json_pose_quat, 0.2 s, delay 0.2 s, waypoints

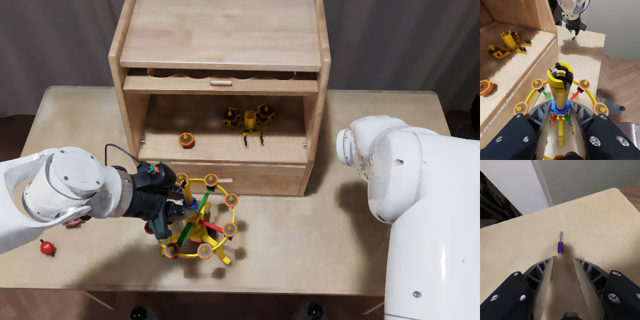R 482 -439 58, 3 -59 -80, -96 20 -18, 35. L 394 52 202, 22 -62 -76, -94 -35 1, 27. Camera 94 -45 861, 52 -1 -85, -1 -100 0
{"right": {"position": [0.482, -0.439, 0.058], "rotation": [0.179, 0.577, -0.755, 0.257], "gripper": 0.035}, "left": {"position": [0.394, 0.052, 0.202], "rotation": [0.203, 0.770, -0.534, 0.284], "gripper": 0.027}}

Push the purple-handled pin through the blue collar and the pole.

{"right": {"position": [0.490, -0.448, 0.062], "rotation": [0.186, 0.573, -0.775, 0.193]}, "left": {"rotation": [0.205, 0.769, -0.537, 0.280], "gripper": 0.000}}
